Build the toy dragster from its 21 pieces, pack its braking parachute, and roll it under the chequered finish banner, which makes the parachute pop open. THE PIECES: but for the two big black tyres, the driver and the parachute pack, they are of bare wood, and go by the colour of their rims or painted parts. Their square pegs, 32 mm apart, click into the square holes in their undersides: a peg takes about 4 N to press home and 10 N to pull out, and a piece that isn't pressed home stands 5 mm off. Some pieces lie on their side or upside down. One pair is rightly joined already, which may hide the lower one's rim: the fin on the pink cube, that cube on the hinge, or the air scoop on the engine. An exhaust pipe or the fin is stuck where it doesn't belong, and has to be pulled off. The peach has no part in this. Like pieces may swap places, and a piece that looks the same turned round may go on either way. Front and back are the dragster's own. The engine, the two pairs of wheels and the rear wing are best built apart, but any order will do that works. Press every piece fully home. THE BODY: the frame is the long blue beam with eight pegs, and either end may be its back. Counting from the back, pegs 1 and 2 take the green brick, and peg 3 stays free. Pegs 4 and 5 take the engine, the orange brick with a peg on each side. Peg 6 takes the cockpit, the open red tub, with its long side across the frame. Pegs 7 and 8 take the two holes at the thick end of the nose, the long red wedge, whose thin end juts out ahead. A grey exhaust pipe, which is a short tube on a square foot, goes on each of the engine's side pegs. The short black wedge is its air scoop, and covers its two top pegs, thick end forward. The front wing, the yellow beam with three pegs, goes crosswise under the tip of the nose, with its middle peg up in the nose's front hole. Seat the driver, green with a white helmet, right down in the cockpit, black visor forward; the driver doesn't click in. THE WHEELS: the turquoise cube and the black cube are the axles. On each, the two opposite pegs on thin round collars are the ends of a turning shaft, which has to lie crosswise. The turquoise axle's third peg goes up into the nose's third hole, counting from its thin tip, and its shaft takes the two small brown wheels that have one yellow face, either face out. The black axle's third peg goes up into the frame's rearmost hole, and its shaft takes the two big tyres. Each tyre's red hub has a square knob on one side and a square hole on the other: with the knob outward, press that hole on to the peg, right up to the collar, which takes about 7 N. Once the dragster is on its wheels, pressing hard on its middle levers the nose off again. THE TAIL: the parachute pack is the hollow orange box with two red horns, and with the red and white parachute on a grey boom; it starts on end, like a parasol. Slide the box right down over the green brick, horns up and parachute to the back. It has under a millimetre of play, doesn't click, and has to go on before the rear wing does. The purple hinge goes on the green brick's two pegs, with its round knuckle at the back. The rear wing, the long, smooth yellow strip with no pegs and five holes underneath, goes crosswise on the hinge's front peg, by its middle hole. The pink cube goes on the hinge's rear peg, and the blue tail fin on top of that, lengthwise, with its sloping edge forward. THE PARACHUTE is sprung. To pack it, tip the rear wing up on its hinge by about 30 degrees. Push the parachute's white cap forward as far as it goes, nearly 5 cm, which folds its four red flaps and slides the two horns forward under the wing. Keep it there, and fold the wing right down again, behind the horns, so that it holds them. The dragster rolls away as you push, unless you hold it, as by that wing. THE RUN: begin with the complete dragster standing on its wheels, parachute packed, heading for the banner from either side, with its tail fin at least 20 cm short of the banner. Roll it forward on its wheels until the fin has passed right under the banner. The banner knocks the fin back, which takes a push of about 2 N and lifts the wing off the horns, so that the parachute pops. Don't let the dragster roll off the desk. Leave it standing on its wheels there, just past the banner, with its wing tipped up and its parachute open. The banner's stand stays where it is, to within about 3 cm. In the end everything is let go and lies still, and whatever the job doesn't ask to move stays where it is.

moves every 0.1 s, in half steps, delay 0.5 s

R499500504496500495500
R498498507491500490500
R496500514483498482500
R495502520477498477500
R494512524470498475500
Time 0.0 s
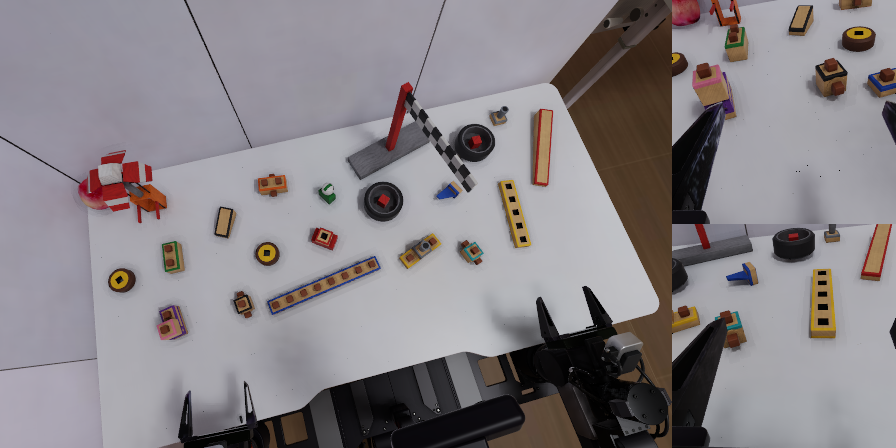C574 R603674264478505597597510521093 L444677222482513597598511517093

R493516527468498474500
R493518527468496474494
R497520526468496474494
R494522524468494474491
R494520524468492474494
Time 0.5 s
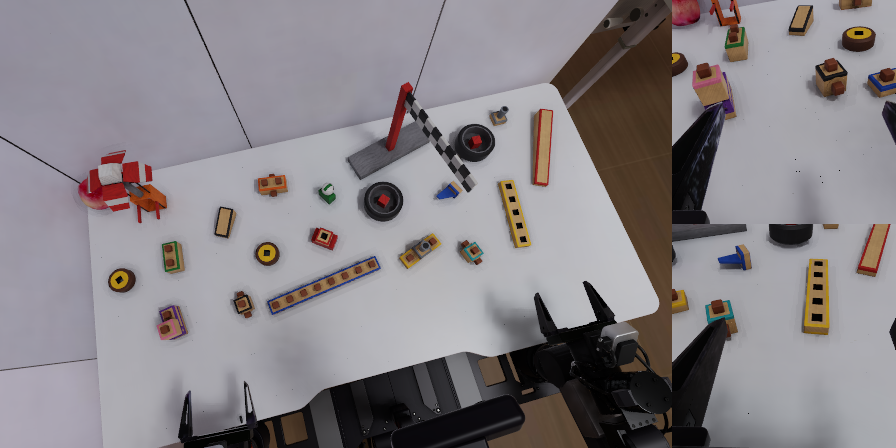C574 R602674266478517596598500522093 L444677222482513597598511517093

R494524522466492474493
R498528521464494475495
R493530519466488474494
R491526519468486476500
R488524516471486477500
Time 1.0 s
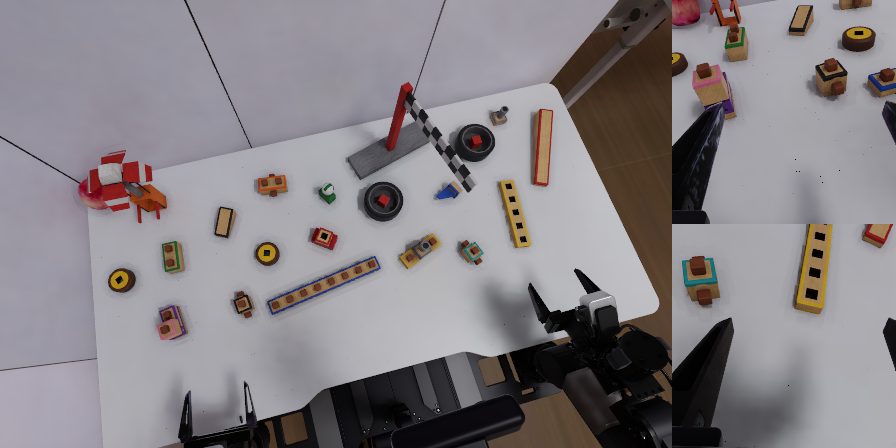C574 R601677272481543588594483529085 L444677222482513597598511517093

R485522514471484477500
R480520512473480476494
R479518514475478476494
R476516511475476478492
R474516509475476478495
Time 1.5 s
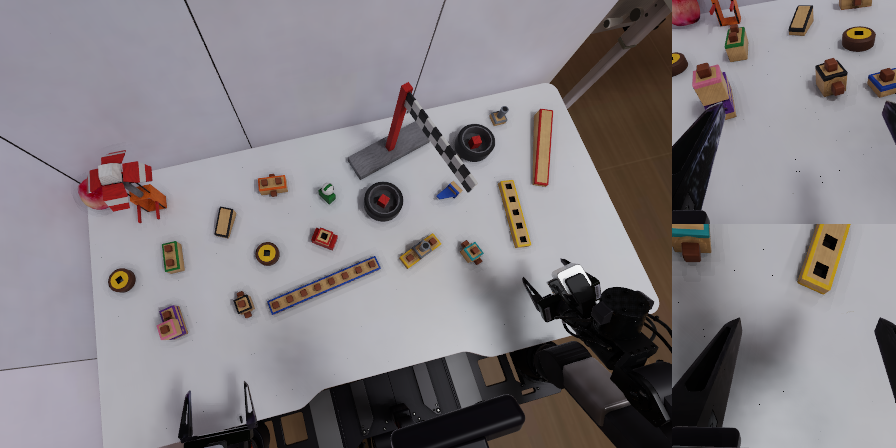C574 R599683276486566573586472542076 L444677222482513597598511517093

R471514508477474477500
R469512507478472479500
R466510505480472481494
R464510504482472480494
R459510503482470480495
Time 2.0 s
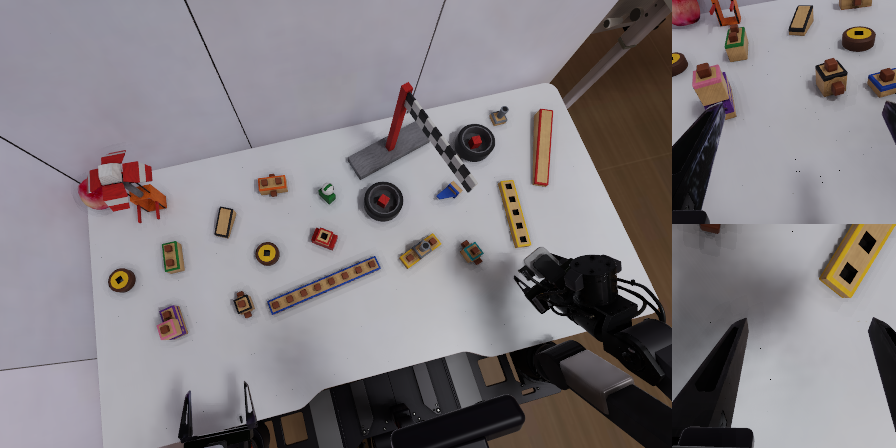C574 R595686278489582556570467563068 L444677222482513597598511517093

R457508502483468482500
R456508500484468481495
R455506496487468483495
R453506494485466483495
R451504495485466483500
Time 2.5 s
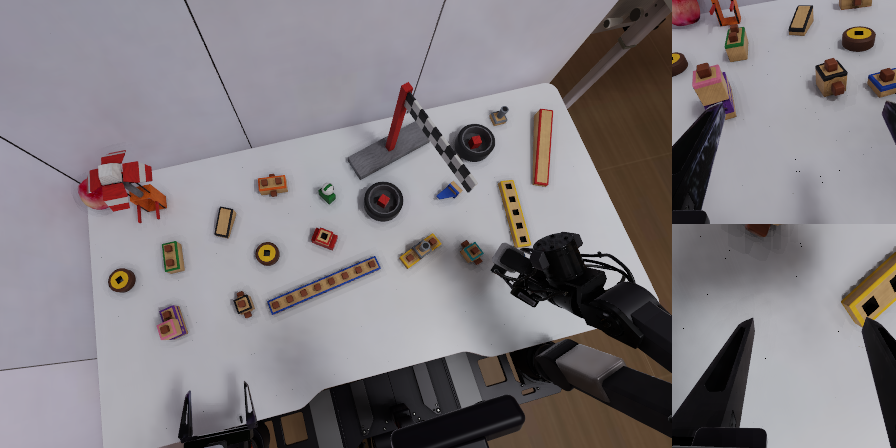C574 R588688279492591541548467582061 L444677222482513597598511517093

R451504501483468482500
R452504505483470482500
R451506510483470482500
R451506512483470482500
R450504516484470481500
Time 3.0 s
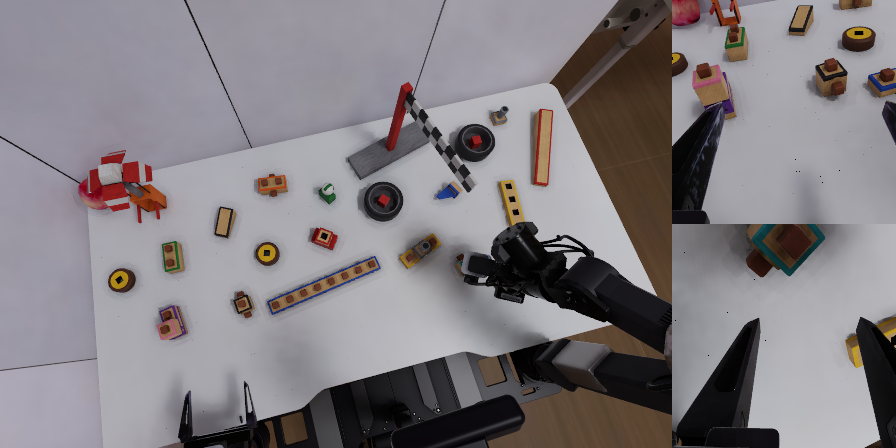C574 R577689278496596528518473594054 L444677222482513597598511517093

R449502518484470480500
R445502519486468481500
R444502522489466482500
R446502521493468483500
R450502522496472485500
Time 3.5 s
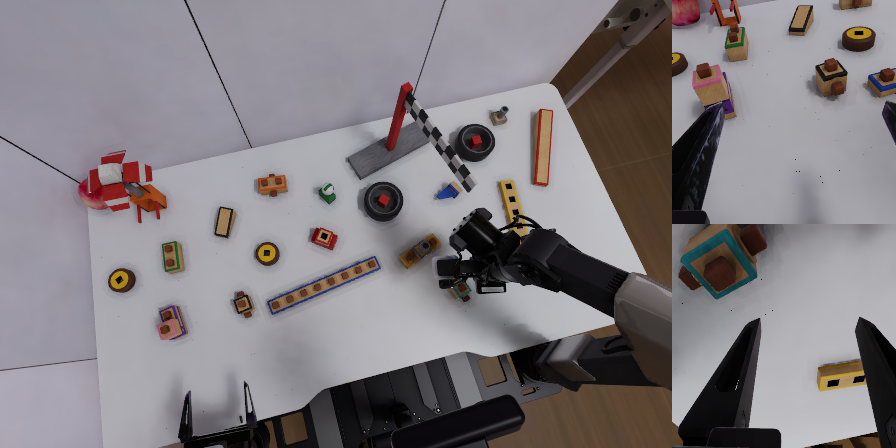C574 R567689279505599516489484598054 L444677222482513597598511517093

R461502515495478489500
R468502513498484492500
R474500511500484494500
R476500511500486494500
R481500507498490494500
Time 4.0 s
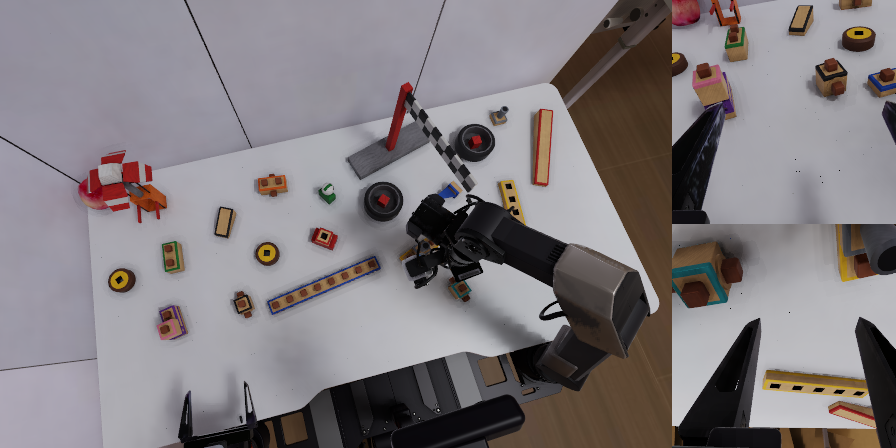C574 R555687284515598511460496592054 L444677222482513597598511517093

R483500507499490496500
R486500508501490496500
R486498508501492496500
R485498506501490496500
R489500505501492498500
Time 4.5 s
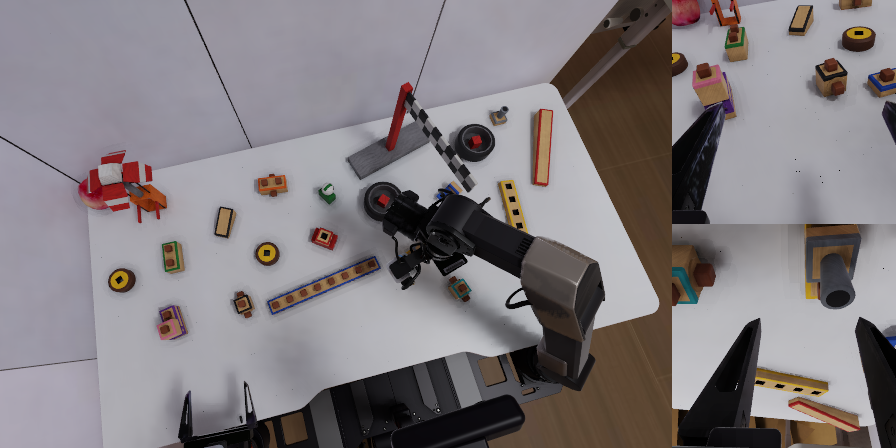C574 R548687287519597513448499585054 L444677222482513597598511517093

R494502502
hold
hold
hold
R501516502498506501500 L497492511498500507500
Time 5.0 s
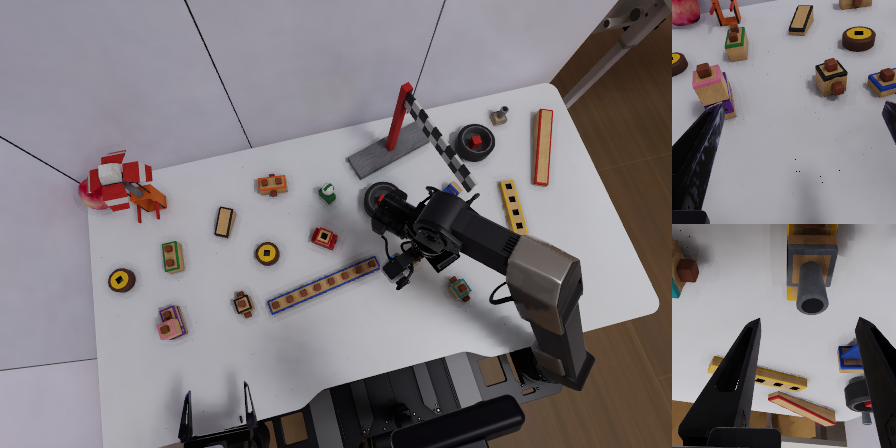C574 R545686288521597515441500581054 L444677222482513597598511517093

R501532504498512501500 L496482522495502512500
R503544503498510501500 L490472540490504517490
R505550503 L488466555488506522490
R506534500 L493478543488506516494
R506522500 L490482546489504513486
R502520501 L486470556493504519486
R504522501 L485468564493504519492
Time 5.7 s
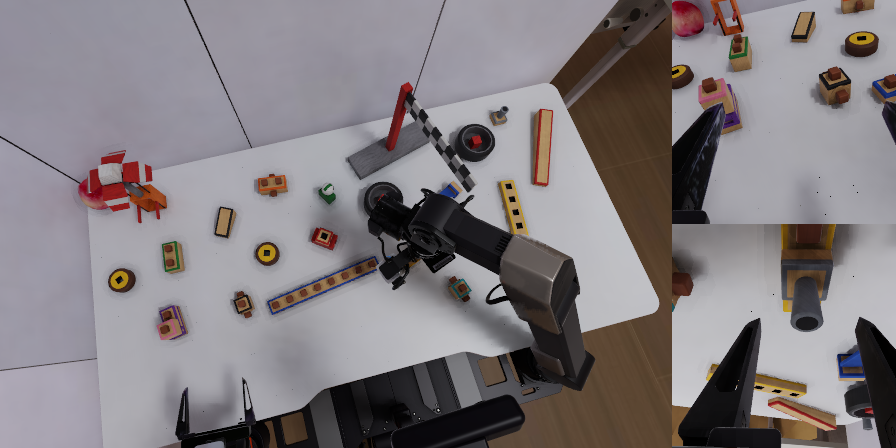C574 R544690289521597515442500582054 L444674225482513597597518516091

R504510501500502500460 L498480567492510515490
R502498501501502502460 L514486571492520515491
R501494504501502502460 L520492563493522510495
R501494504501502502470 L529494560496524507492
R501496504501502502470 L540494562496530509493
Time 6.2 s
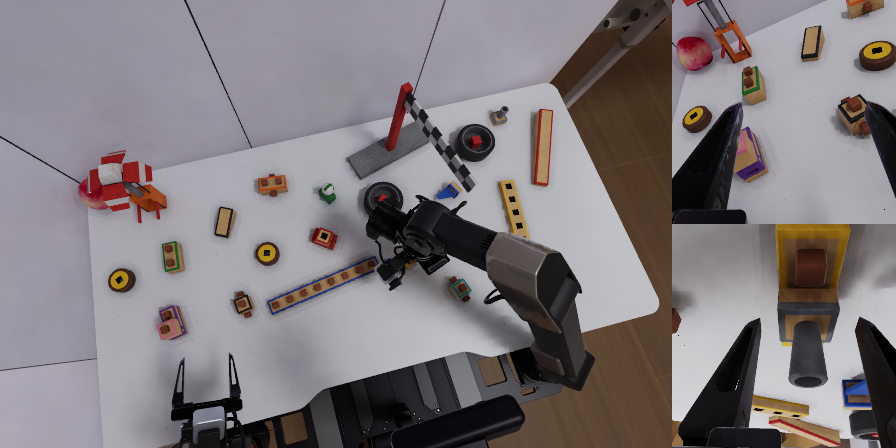C574 R544698289522596514443501582054 L441667237484517597593535509071

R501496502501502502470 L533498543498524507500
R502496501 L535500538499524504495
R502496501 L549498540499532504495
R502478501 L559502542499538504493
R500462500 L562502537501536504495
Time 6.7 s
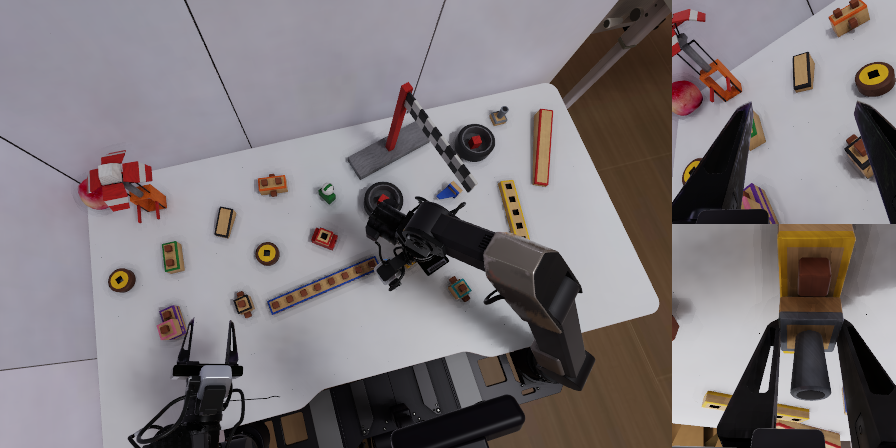C574 R544699289522596514443501582031 L445663252498520598589545493058

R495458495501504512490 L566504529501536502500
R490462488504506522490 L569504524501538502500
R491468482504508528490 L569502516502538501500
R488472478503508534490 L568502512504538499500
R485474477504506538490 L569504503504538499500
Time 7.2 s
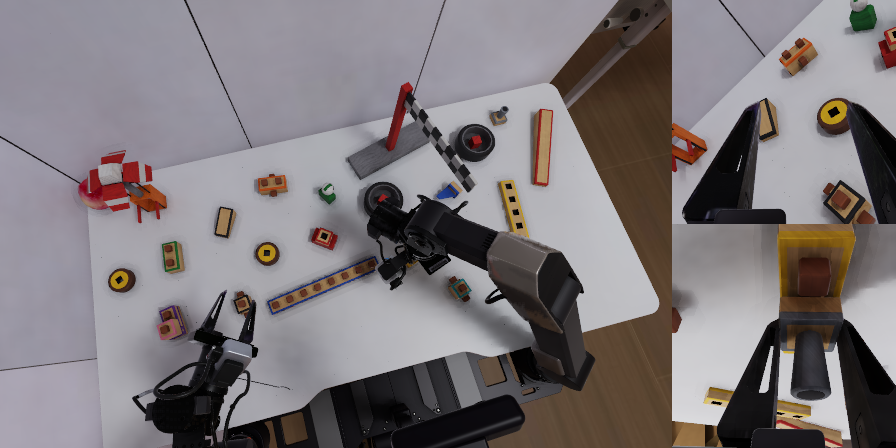C574 R545697289522597514443501582031 L457663262522521595582549470050

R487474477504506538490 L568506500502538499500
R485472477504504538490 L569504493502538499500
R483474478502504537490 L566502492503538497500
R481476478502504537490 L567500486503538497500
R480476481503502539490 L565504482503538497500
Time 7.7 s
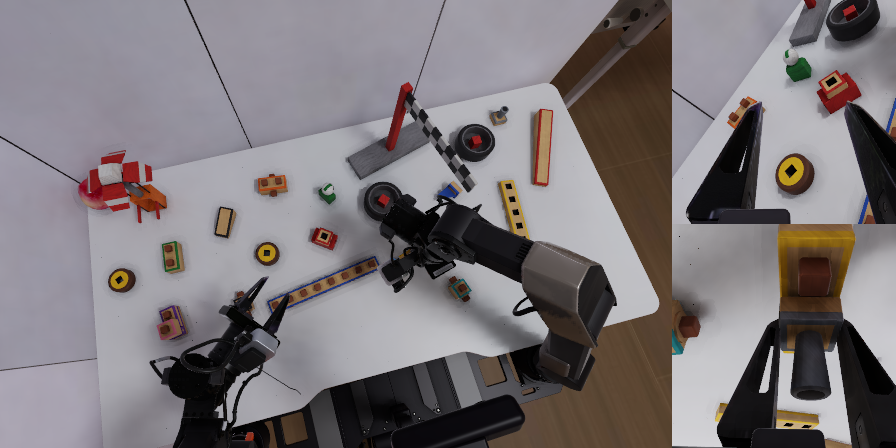C574 R542691285503599514449489585031 L474663266552519583567551446048

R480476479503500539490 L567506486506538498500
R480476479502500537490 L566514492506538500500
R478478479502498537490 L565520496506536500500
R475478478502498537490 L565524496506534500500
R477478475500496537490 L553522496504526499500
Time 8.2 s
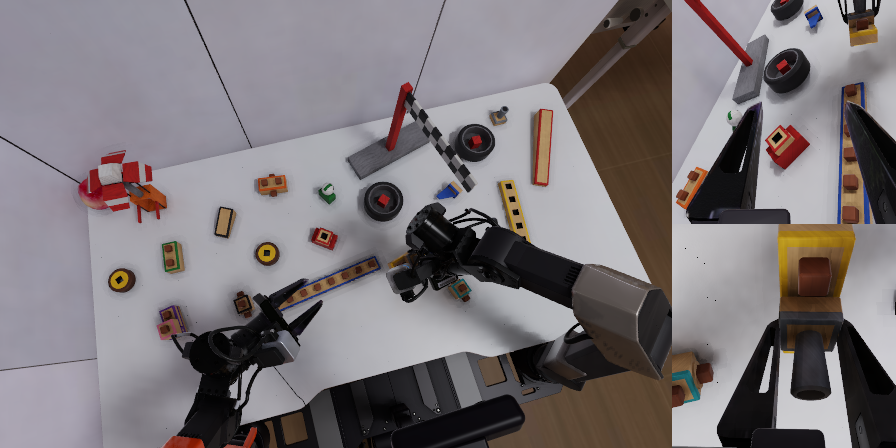C574 R536686280472595515458474587031 L490664263576517562548551428048

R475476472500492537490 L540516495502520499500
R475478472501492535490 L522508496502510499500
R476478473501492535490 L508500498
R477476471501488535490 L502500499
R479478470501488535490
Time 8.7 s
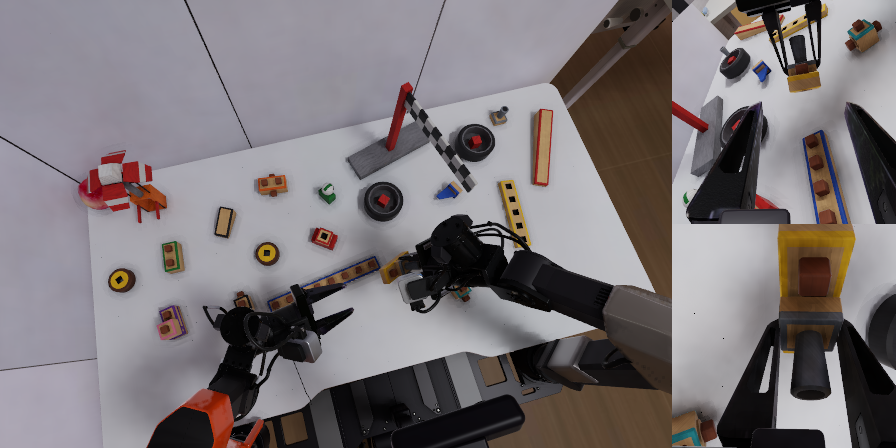C574 R530682276443581515468462587031 L505668260591514538525555420048

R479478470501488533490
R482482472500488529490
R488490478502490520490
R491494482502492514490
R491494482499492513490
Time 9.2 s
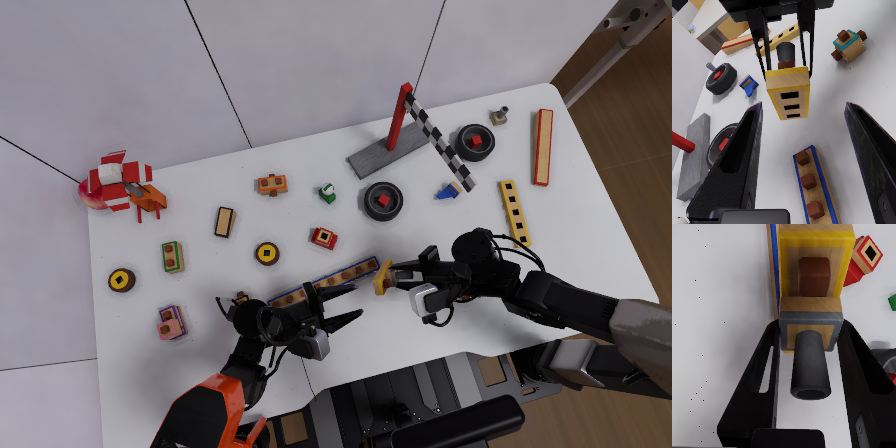C574 R523676270420559510476452585031 L509669260594513532520556420048

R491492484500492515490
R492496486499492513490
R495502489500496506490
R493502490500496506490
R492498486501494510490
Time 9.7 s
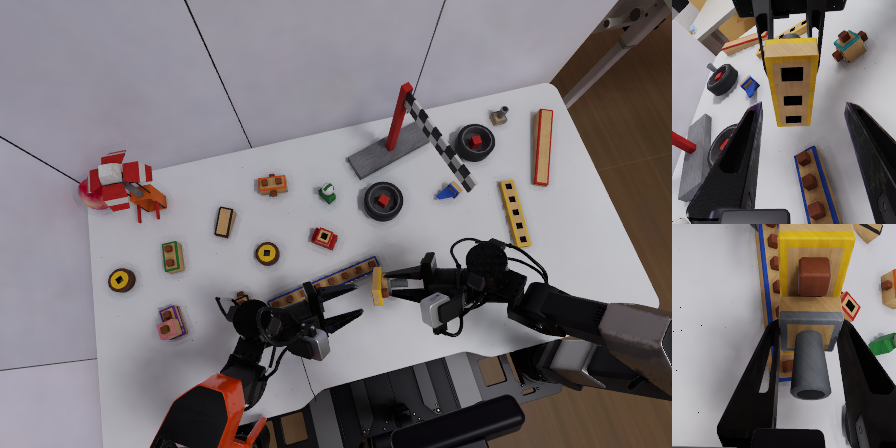C574 R520671266409541505480446582031 L509669260594513532520556420048

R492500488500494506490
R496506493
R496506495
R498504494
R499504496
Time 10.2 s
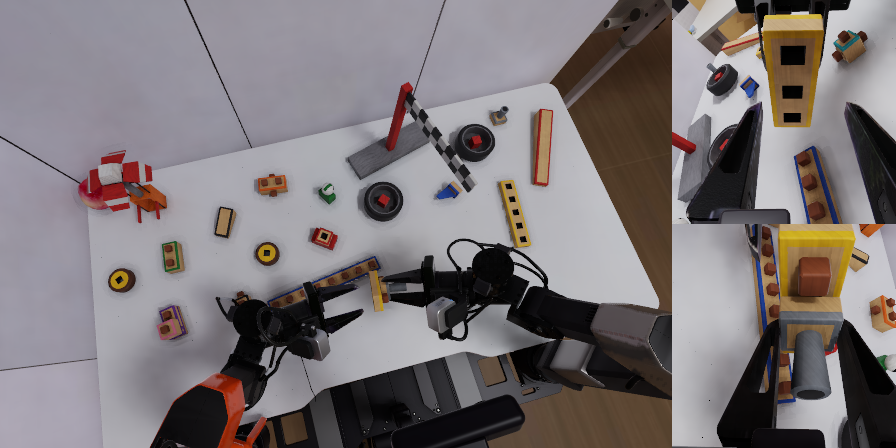C574 R518668263405531501483444581031 L509669260594513532520556420048

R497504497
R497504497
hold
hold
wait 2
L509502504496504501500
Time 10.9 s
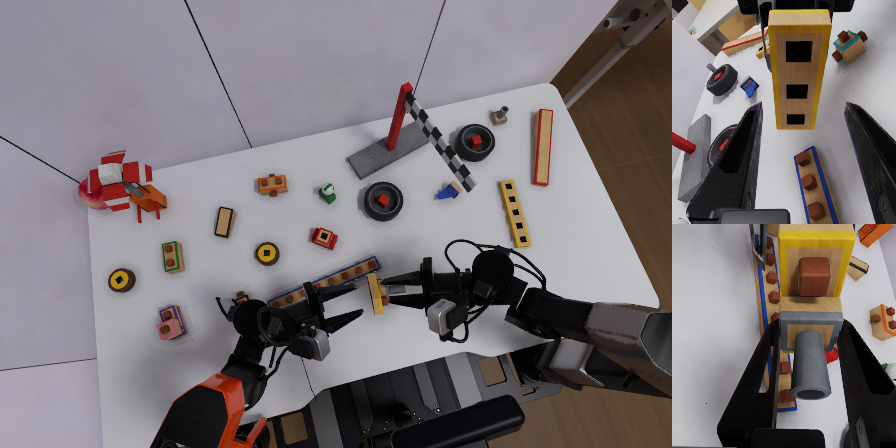C574 R518669262404530499482444581031 L509669260594513532520556420048

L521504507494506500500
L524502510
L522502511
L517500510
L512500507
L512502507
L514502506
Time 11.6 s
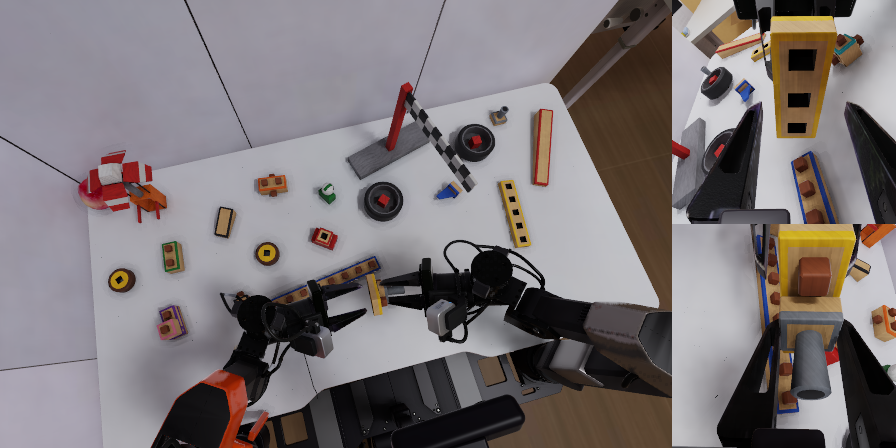C574 R518669262405530499482444581031 L511669261595513530518555418048

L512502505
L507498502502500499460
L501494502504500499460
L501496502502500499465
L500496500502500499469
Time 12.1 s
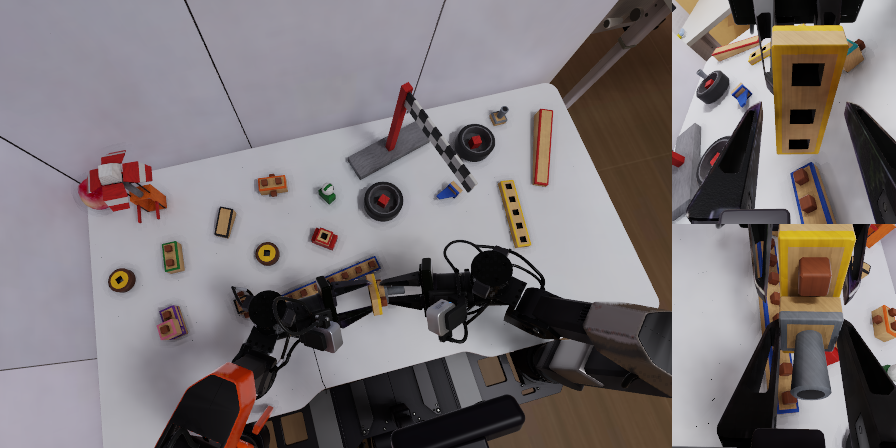C574 R518669262405530499482444581031 L515670262595513529518554418048

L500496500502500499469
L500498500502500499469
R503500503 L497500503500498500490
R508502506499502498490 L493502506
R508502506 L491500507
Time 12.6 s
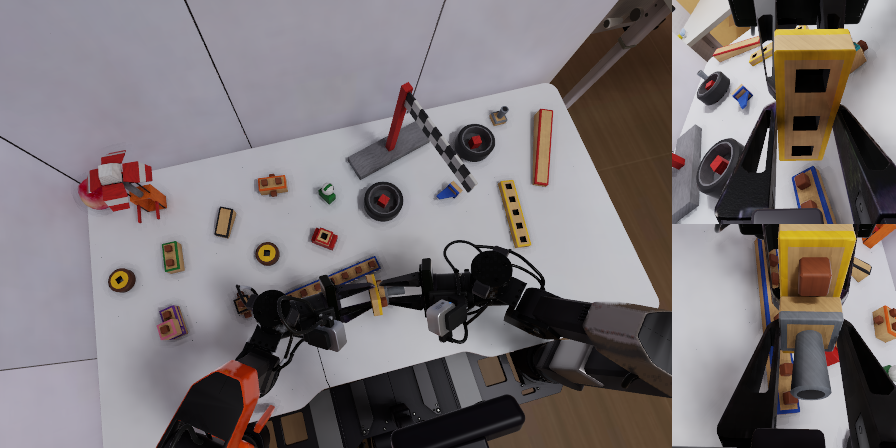C574 R518669262405530498481444581031 L516670262595513529518555418031

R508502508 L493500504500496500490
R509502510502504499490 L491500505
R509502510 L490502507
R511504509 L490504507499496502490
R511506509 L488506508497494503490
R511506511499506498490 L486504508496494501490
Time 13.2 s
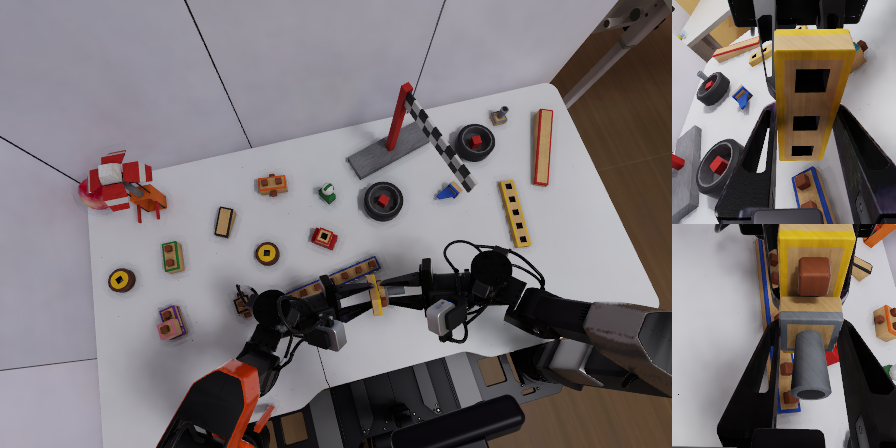C574 R518669262405530498481444581031 L516670263595513529518555418031

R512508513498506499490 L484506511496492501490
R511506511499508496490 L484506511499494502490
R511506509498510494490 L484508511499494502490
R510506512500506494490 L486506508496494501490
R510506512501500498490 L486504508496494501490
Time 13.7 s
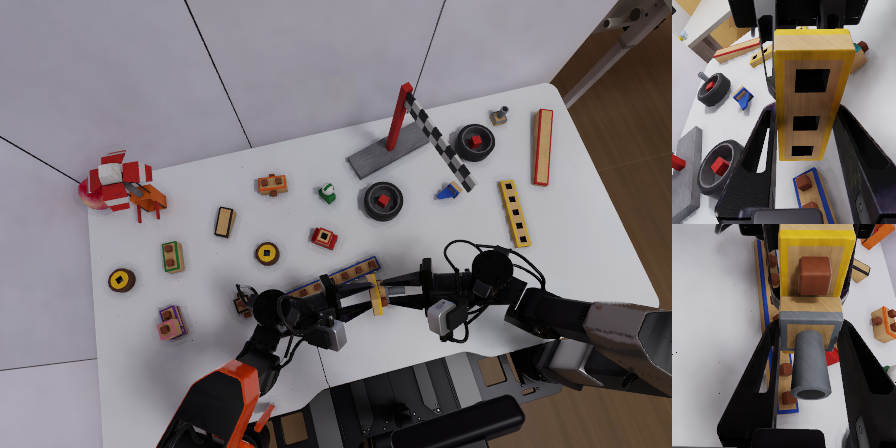C574 R518669262404529498481443580031 L516670263595513529518555418031

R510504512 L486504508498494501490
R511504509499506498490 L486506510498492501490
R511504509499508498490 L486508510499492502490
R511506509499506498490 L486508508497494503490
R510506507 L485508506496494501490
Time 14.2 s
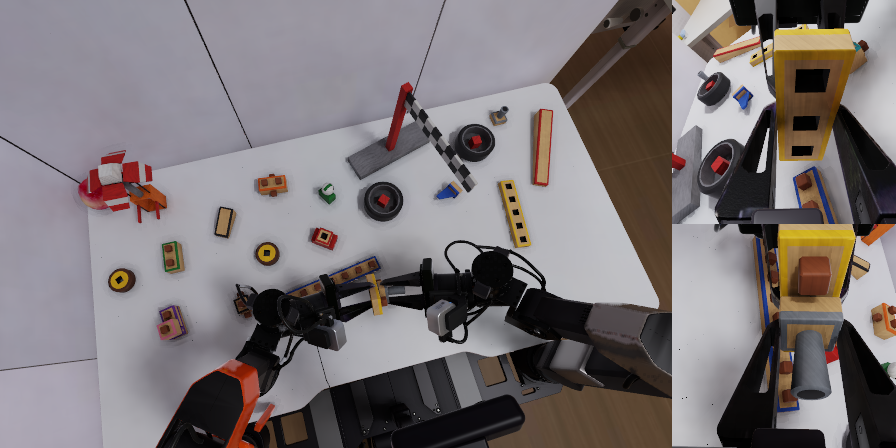C574 R518669262405530499482444581031 L516670263595513529518555418031

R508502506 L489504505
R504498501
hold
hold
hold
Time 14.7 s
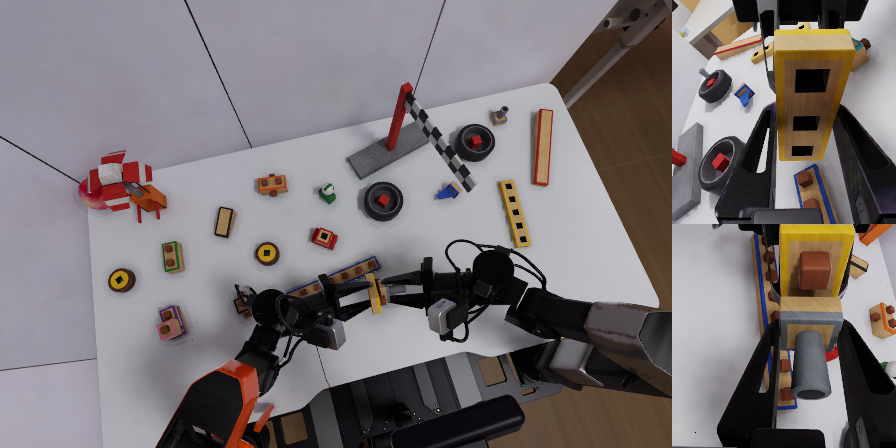C574 R519669263405530500483443581031 L515670263594513531519554418031

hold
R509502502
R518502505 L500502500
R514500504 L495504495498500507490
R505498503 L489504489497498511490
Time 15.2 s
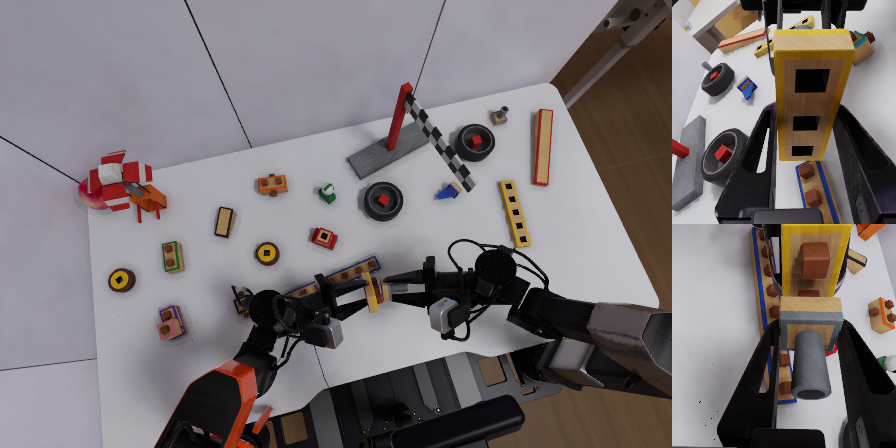C574 R519669264405530501483444581031 L514670264594514532520554418031

L477500484497496518490
L467500480495496520490
L459498478493496521490
L455498479494494522490
L451498482492494523490
L451498480492494523490
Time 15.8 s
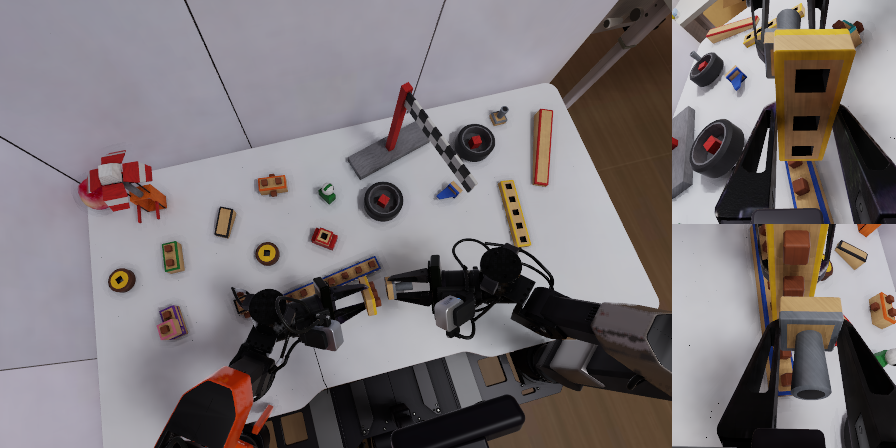C574 R522669264405530501483444581031 L512673262592521532517552417031

L447500482492494523490
L444500478492494523490
L438502480492494525490
L434502479491494527490
L430502478489492528490
